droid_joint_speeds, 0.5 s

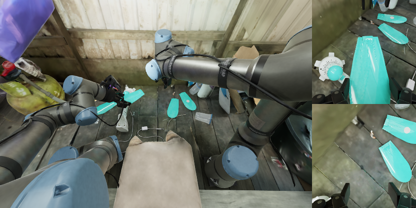R joints -44 -101 -103 -66 89 93, 472 -48 168, 2 -4 -100, -73 -69 1, 72. L joints -69 -61 -151 -45 53 70, 356 159 159, 37 -52 -77, -81 -59 1, 75. Camera -118 0 765, 59 -2 -81, -1 -100 1

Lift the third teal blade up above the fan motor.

[-0.25, -0.06, -0.47, 0.53, 0.05, -1.16, 0.25, 0.93, 0.18, 0.09, -0.90, 0.02, 1.09, 0.31]
